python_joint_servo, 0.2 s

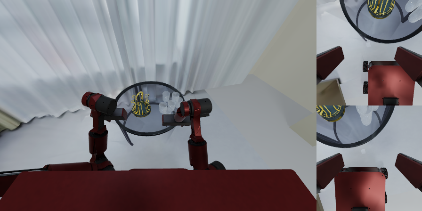R joints 127 -115 -101 -98 -23 118 8, 461 -101 278, 35 0 -94, -1 -100 0, 92. L joints -108 -113 128 -125 27 135 -19, 479 251 309, 34 0 -94, 0 -100 0, 92. Torso joints 399. Base. Head 0 48. Camera 94 -2 858, 67 0 -74, -1 -100 -1
right.servo_j([2.224, -2.012, -1.766, -1.702, -0.400, 2.065, 0.143])
right.gripper.move(0.092)
left.servo_j([-1.888, -1.969, 2.226, -2.189, 0.479, 2.358, -0.330])
left.gripper.move(0.092)
torso.move(0.399)
base.move(0.000, 0.000, 0.000)
head.move(0.000, 0.837)

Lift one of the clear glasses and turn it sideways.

base.move(0.010, -0.004, 0.005)
